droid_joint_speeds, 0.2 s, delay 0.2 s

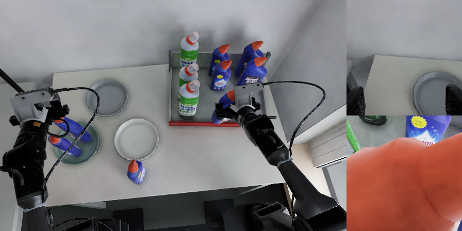R joints 14 80 -57 -9 30 14, 367 -212 204, 66 12 -74, 14 -99 -3, 88. L joints 15 63 -65 -19 31 16, 355 353 346, 87 14 -47, 16 -99 0, 65. Camera 18 12 974, 39 -3 -92, -8 -100 0

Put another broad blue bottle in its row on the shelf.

[-0.27, 0.27, -0.18, -0.22, -0.05, 0.33, 0.30, 0.00, 0.00, 0.00, 0.00, 0.00, 0.00, 0.29]
